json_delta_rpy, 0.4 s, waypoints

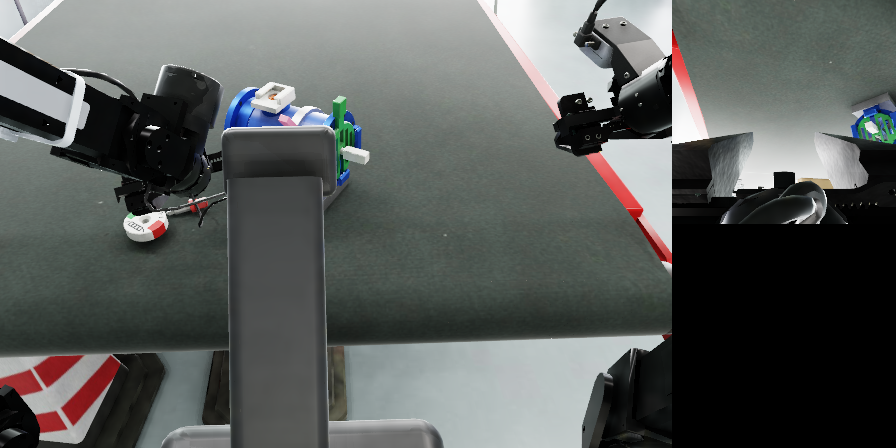R 314 -307 203, 62 16 -76, -26 96 -1, 60. L 387 151 103, 72 8 -69, -23 97 -12, 79. Camera -163 -18 507, 75 -2 -66, -3 -100 -1

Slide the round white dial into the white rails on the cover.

{"right": {"rotation": {"roll": 0.0, "pitch": 0.0, "yaw": -0.1}}, "left": {"position": {"x": -1.3, "y": 50.7, "z": -25.1}, "rotation": {"roll": -0.1, "pitch": 10.9, "yaw": 27.6}, "grip": 0.94}}
